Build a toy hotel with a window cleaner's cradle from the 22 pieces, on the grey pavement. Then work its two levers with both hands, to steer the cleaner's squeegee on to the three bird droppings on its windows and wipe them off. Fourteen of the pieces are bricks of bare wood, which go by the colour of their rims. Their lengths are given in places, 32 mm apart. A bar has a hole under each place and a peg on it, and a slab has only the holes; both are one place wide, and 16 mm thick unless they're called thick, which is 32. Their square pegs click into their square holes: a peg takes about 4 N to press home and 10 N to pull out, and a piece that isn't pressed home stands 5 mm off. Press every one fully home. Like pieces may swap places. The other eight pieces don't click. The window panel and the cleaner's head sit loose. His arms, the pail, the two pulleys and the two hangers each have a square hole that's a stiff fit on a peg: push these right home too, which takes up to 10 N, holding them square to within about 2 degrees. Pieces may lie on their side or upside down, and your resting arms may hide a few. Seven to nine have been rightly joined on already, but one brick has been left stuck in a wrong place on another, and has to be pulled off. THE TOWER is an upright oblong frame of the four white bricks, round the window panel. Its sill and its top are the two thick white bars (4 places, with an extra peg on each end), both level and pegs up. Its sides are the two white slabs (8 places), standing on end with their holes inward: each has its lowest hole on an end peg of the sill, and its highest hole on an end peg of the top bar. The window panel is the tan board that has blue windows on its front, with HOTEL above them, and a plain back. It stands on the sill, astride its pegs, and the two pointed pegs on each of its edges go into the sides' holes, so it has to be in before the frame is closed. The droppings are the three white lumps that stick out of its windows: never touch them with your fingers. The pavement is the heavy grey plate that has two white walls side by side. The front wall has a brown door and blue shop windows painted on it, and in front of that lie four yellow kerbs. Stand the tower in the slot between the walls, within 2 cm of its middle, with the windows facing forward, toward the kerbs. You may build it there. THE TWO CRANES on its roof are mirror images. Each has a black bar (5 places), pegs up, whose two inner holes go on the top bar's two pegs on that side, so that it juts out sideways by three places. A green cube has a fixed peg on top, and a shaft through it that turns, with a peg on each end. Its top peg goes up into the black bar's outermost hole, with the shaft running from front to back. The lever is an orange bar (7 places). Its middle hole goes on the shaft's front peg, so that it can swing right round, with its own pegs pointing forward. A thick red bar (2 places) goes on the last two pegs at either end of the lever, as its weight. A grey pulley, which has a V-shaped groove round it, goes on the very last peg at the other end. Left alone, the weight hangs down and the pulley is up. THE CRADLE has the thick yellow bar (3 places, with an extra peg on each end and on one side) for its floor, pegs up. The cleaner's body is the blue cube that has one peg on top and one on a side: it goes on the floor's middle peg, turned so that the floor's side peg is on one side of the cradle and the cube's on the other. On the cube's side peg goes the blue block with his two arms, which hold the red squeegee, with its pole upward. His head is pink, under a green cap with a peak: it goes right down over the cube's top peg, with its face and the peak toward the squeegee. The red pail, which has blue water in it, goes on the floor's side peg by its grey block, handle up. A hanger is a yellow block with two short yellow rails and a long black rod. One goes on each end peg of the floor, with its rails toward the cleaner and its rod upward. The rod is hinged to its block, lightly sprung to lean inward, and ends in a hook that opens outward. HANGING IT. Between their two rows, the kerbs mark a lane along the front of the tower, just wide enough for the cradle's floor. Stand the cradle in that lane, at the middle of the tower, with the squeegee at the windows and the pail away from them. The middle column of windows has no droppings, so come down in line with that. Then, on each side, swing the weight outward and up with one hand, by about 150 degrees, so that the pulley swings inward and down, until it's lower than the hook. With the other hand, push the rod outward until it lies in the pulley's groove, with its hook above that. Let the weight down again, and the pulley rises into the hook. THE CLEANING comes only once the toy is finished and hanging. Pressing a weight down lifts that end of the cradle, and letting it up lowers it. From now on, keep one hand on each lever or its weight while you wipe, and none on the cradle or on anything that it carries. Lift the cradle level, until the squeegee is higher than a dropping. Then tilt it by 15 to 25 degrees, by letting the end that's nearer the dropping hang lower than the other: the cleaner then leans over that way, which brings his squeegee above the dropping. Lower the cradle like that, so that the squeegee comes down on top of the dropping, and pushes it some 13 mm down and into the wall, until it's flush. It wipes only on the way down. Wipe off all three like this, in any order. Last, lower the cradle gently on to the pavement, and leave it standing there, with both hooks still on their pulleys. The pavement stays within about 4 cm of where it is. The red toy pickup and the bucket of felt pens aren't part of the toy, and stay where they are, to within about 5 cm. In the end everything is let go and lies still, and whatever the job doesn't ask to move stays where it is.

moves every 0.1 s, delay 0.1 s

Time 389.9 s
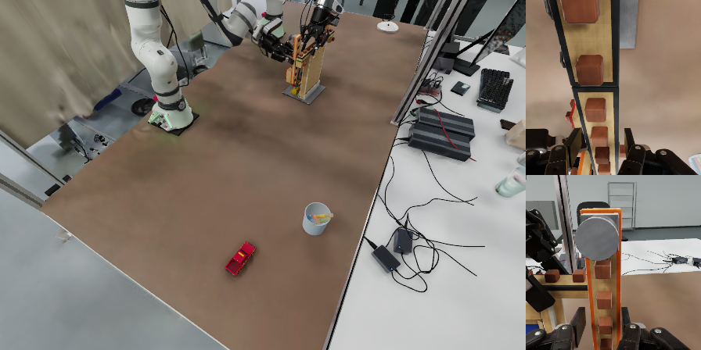C555 R537652518578526444442499419043e415550503 L550647526470586459581501442050e535563665

R498500499 L500499498
R498500499
R495498501 L501496501
R491497504 L502492503
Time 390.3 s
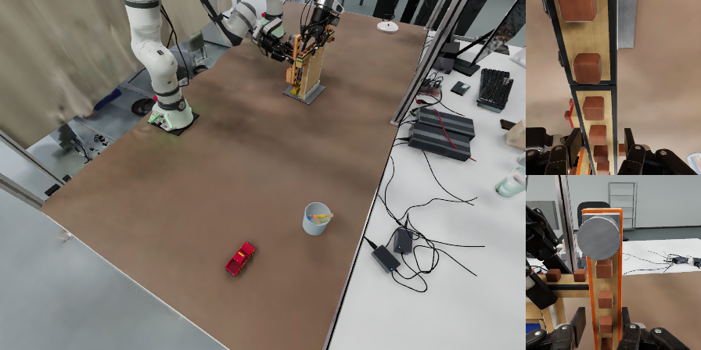C555 R537652518578526444442499418043e415550503 L550647526471586459581500442050e535563665

R491497504 L503492504
R489496504 L503491506
R488494503 L503491507
R487493504 L502491508
